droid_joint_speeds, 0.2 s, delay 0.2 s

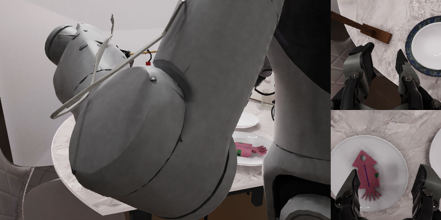R joints -100 -72 74 -138 -83 4 87, 294 -156 125, 43 15 -89, 38 -93 2, 86. L joints 94 -50 -93 -119 77 -46 -32, 413 238 187, 60 -48 -64, -80 -42 -44, 30. Camera -193 560 407, 71 -63 -32, -66 -75 0

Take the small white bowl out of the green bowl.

[1.01, 0.76, -1.27, 0.05, 0.48, 1.01, 0.00, 0.30, -0.14, 0.57, 0.36, 0.09, 0.53, -0.01, 0.74, 0.76]
